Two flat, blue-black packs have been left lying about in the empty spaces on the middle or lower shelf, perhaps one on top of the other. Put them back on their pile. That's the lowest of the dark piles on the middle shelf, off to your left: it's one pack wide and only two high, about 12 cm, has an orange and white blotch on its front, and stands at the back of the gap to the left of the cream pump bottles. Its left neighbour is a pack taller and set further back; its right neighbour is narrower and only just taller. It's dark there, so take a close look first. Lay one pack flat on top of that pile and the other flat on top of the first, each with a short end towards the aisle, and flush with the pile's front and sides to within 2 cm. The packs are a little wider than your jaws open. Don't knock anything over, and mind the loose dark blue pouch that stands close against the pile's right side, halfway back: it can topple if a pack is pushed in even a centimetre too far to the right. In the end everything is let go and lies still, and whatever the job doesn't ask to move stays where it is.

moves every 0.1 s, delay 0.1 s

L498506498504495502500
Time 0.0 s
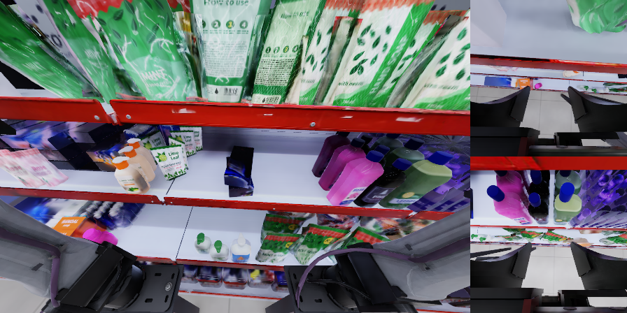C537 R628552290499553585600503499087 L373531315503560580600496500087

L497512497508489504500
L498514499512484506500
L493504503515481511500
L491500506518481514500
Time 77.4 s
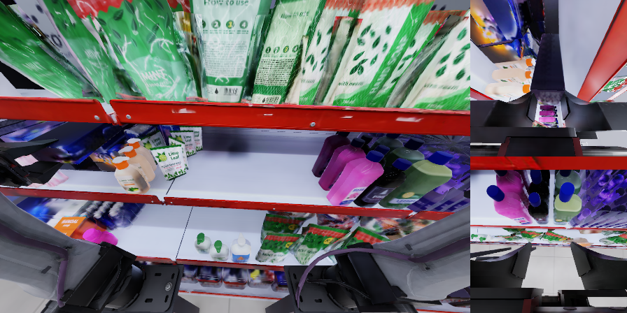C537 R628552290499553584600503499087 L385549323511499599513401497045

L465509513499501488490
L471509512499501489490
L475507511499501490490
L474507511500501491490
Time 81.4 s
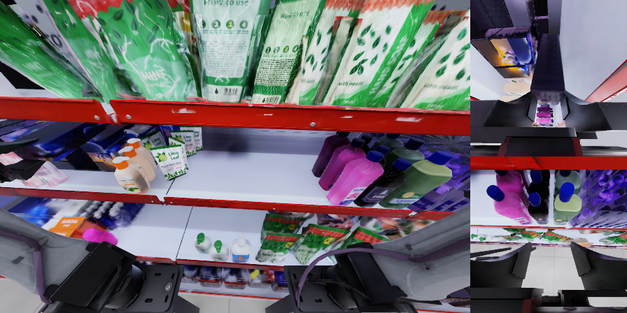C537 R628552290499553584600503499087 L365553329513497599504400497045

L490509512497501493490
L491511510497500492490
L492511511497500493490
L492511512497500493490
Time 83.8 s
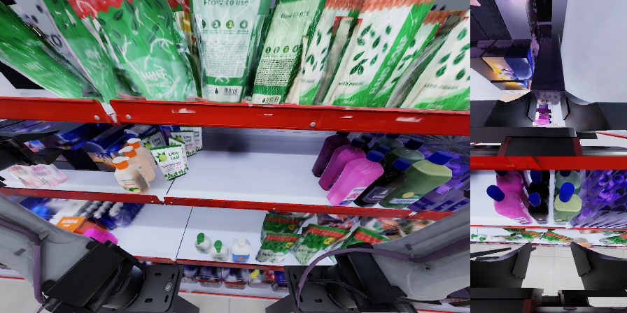C537 R628552290499553584600503499087 L361554345518499598501400498045

L497507513498501496490
L497508513498500496490
L497508514498500496490
L497509514498500496490
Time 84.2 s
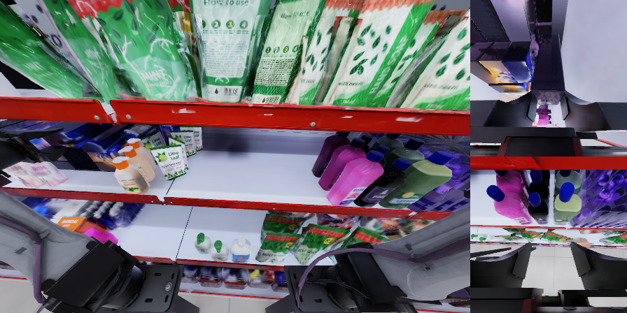C537 R628552290499553584600503499087 L361554348518499598501400498045

L497509514498501496490
L497509513498501496490
L497508513498501496490
L497508511498500496490
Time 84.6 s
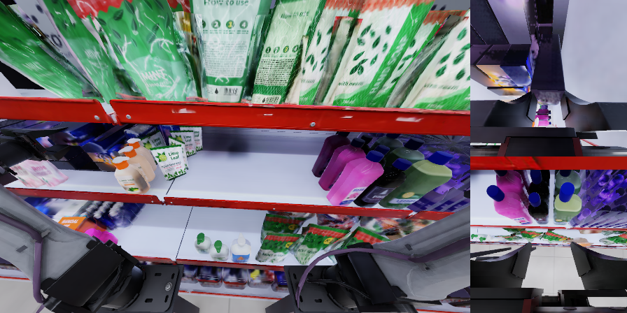C537 R628552290499553584600503499087 L361555351519499598500400499045

L497508509498500497490
L497508506498500497490
L497507505498500497490
L497507504499501497490
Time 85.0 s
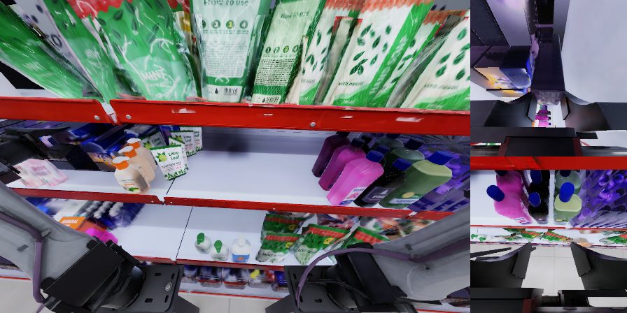C537 R628552290499553584600503499087 L361555353519499598500400499045

L498507504499501497490
L498507504499501497490
L498505504
L499504504
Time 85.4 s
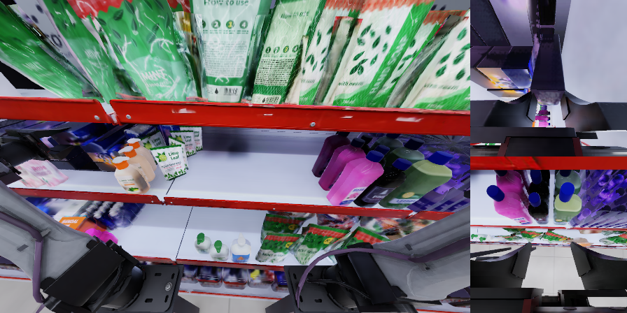C537 R628552290499553584600503499087 L361556353518499598499400499045

L499504504
L499504504
L499504504
L498504504
L499504503
L499502502
hold
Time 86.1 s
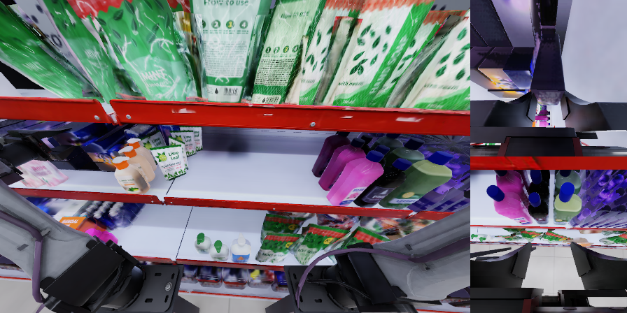C537 R628552290499553584600503499087 L361557354519499598498400499045

hold
L501504501
L502507501
L503510501
L504512501
L504510500
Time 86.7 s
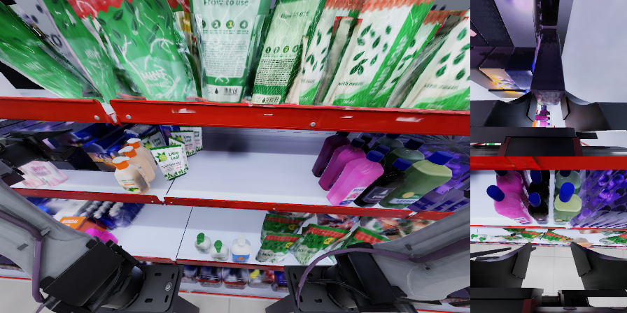C537 R628552290499553584600503499087 L361558354519499598498400499045

L504510500
L504511500499500498540
L505512500499500498540
L504513500499500498538
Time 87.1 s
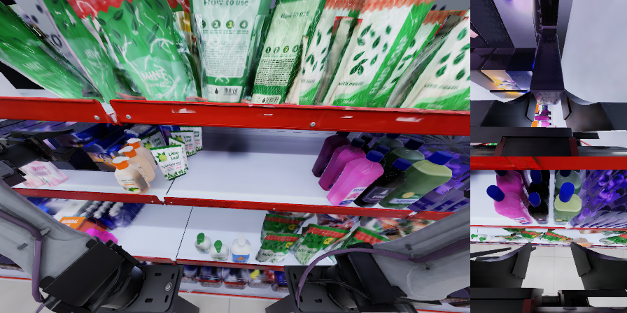C537 R628552290499553584600503499087 L361558354519499598500400498065

L504516499498500496506
L504518499497500495500
L504521499497500494500
L503521495497493494500
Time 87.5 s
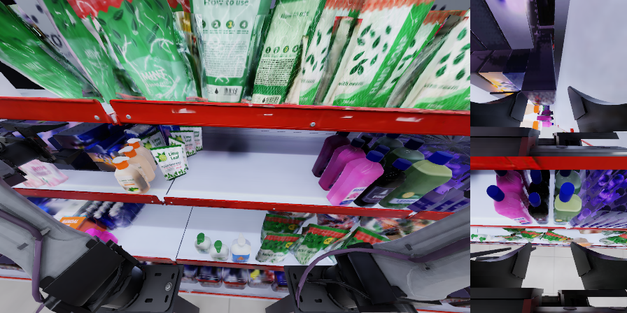C537 R628552290499553584600503499087 L361557354519498598503400497086

L502521491497485493500
L502520476497480493500
L499509463498477496500
L497496466499482501500
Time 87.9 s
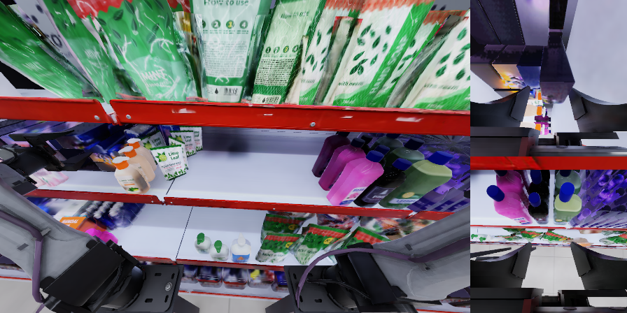C537 R628552290499553584600503499087 L362564352508500600496400500086

L495494473500488502487
L499499483500494501487
L504507488499497498460
L506510491498499497460
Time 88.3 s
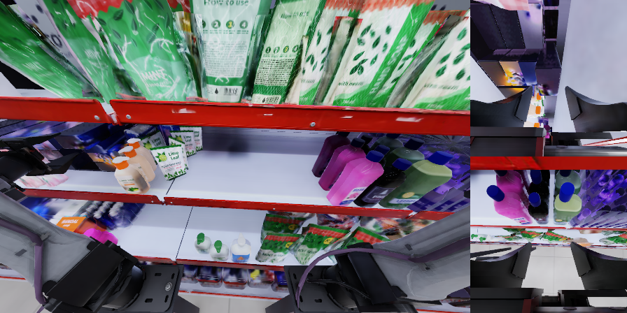C537 R628552290499553584600503499087 L360561345496498600500400498068

L505508494498498497460
L505508496498497497469
L505508497498496497479
L505508498498496497492
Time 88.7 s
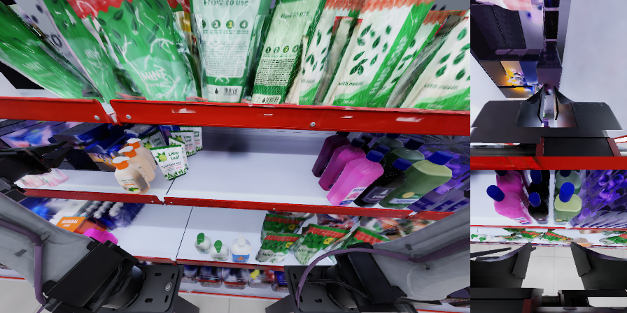C537 R628552290499553584600503499087 L359561344494498600500400498013

L505506503498496497500
L506505508498497498500
L508505513498498498500
L508505516
